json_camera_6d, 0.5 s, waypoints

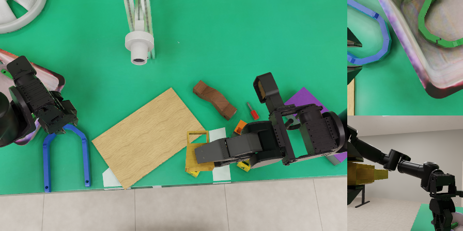R 51 78 655, -98 20 -7, 0 31 95, 36. L -279 24 930, 0 30 96, 80 -58 18, 29. Camera 978, 0 -33 -94
{"right": {"position": [0.051, 0.078, 0.655], "rotation": [-0.211, -0.928, 0.305, -0.001, 0.313, 0.950], "gripper": 0.036}, "left": {"position": [-0.279, 0.024, 0.930], "rotation": [-0.604, -0.762, 0.234, 0.797, -0.576, 0.180], "gripper": 0.029}}

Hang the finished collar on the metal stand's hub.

{"right": {"position": [0.051, 0.078, 0.655], "rotation": [-0.212, -0.928, 0.306, 0.000, 0.313, 0.950], "gripper": 0.023}, "left": {"position": [-0.270, 0.026, 0.932], "rotation": [-0.326, -0.903, 0.281, 0.945, -0.309, 0.103], "gripper": 0.030}}
